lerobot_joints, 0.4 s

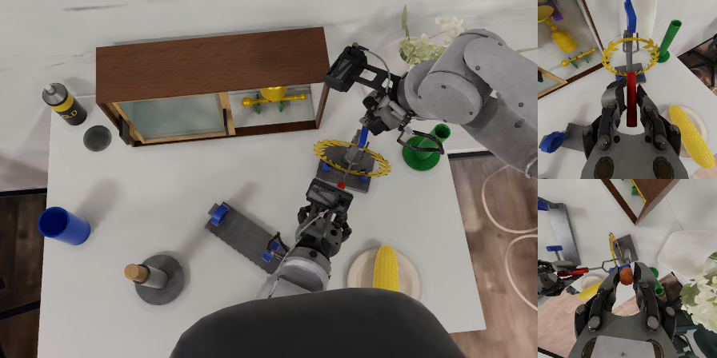R joints 25 -42 -16 -91 8 -8 67, 500 -194 248, 22 26 -94, 76 -65 0, 23. L joints 79 -92 -35 -112 100 23 -54, 372 -127 173, 77 -44 -47, -49 -87 0, 16. Camera 188 12 975, 28 -3 -96, -9 -100 0
{"right_j1.pos": 24.6, "right_j2.pos": -41.6, "right_j3.pos": -15.8, "right_j4.pos": -90.9, "right_j5.pos": 8.5, "right_j6.pos": -7.7, "right_j7.pos": 67.2, "right_grip.pos": 19, "left_j1.pos": 78.6, "left_j2.pos": -92.2, "left_j3.pos": -34.7, "left_j4.pos": -112.0, "left_j5.pos": 99.7, "left_j6.pos": 23.2, "left_j7.pos": -53.7, "left_grip.pos": 13}

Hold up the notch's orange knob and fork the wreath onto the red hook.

{"right_j1.pos": 24.9, "right_j2.pos": -41.5, "right_j3.pos": -16.0, "right_j4.pos": -91.2, "right_j5.pos": 8.5, "right_j6.pos": -7.5, "right_j7.pos": 67.0, "right_grip.pos": 0, "left_j1.pos": 77.9, "left_j2.pos": -92.3, "left_j3.pos": -34.3, "left_j4.pos": -113.0, "left_j5.pos": 100.0, "left_j6.pos": 23.4, "left_j7.pos": -55.1, "left_grip.pos": 0}
